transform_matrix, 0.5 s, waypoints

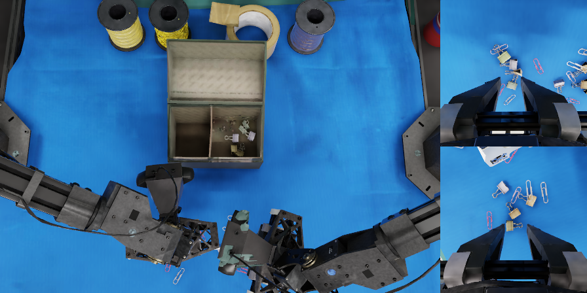R -182 -71 39, 10 32 -94, 95 -30 0, 27. L -165 75 39, 1 0 -100, 12 -99 0, 27. Camera -159 11 781, 23 -2 -97, 1 -100 2
right matrix: 0.282 0.955 0.098 -0.182 0.901 -0.298 0.316 -0.071 0.331 -0.001 -0.944 0.039; gripper: 0.027
left matrix: 0.993 0.115 0.005 -0.165 0.115 -0.993 0.004 0.075 0.005 -0.003 -1.000 0.039; gripper: 0.027

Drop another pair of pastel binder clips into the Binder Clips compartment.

right matrix: 0.263 0.960 0.101 -0.184 0.904 -0.282 0.321 -0.073 0.336 0.007 -0.942 0.039; gripper: 0.028
left matrix: 0.989 0.147 0.005 -0.165 0.147 -0.989 0.006 0.073 0.006 -0.005 -1.000 0.037; gripper: 0.028
